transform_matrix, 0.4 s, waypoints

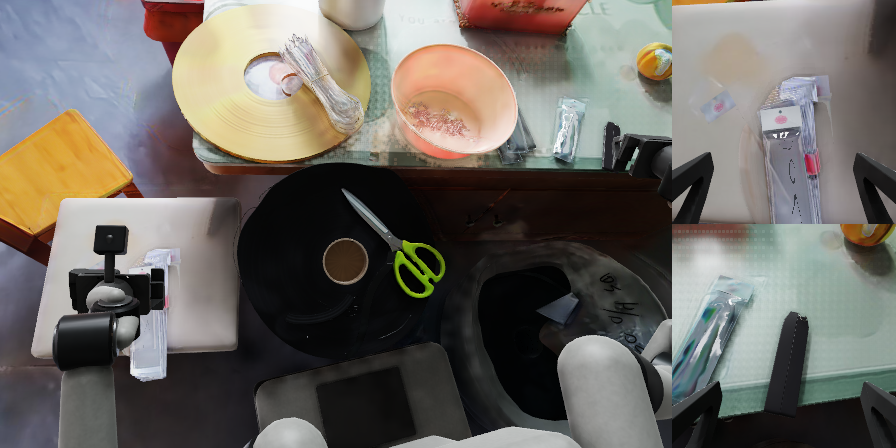R 430 -547 96, 70 -35 -62, -33 -93 15, 89. L 399 400 -43, 54 -1 -84, -16 -98 -10, 90. Camera 150 173 719, 34 -18 -92, -22 -97 11
right matrix: 0.633 -0.327 0.702 0.430 -0.098 -0.933 -0.345 -0.547 0.768 0.150 -0.623 0.096; gripper: 0.089
left matrix: 0.825 -0.162 0.542 0.399 -0.188 -0.982 -0.006 0.400 0.534 -0.097 -0.840 -0.043; gripper: 0.090

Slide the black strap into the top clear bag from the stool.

right matrix: 0.555 -0.496 0.667 0.414 -0.318 -0.868 -0.381 -0.564 0.769 -0.001 -0.640 0.061
left matrix: 0.838 0.003 0.546 0.392 -0.003 -1.000 0.011 0.391 0.546 -0.011 -0.838 -0.087; gripper: 0.089
